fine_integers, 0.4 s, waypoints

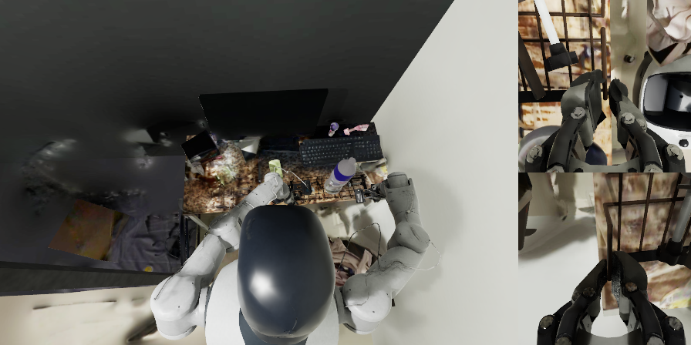R 457 -533 27, 13 13 -98, 99 8 14, 4. L 427 -157 25, -5 -51 -86, -99 -8 11, 4. Camera 63 23 1266, 39 0 -92, -1 -100 -1
45679,-53323,2674,21007,23019,2850,366,42749,-15678,2453,19955,-17843,4312,399

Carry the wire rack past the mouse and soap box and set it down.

45679,-53323,3074,20751,22848,3127,0,42749,-15678,3053,20053,-18053,4588,0
